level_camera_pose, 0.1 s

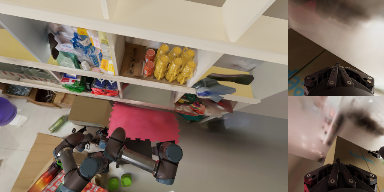R -333 1687 204, -13 78 61, -95 8 -31, 0. L -633 1871 240, 19 70 69, -89 41 -18, 0. Camera 1923, 7 93 35, 100 -7 0
R417922301487578561405508469000 L342968310519570569411541482000

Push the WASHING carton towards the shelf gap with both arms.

R416923300486578561405508469000 L342970310518570569411541482000
